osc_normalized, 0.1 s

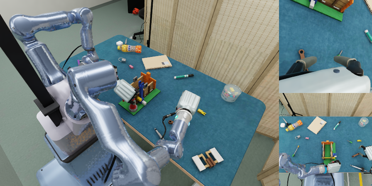R 376 -321 164, 29 49 -82, 89 19 42, 35, tips -6 68 134, -4 125 141, -12 86 85, -30 85 81, -49 91 78. L 268 -93 100, 50 -8 -86, -17 -99 0, 25, tips -8 71 134, -6 120 141, 5 86 86, 23 87 81, 41 93 79. Camera -130 -521 780, 49 47 -73, 68 -73 0

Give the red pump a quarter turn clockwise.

[0.000, 0.000, 0.000, 0.000, 0.000, 0.000, 0.21, 0.000, 0.000, 0.000, 0.000, 0.000, 0.000, 0.000, 0.000, 0.000, 0.000, 0.000, 0.000, 0.000, 0.000, 0.000, 0.003, -0.003, -0.005, -0.001, -0.003, -0.097, 1.00, 0.000, 0.000, 0.000, 0.000, 0.000, 0.000, 0.000, 0.000, 0.000, 0.000, 0.000, 0.000, 0.000, 0.000, 0.000]
